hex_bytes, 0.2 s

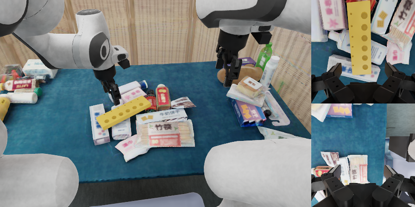R 205 417 569, -1 100 2, 6 2 -100, 85. L -169 581 656, 7 100 2, 54 -2 -84, 85. Camera 746, 0 68 73, 100 0 0

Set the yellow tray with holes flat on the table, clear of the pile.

80080080080080080000085D7E987A7FE7FF7D5003
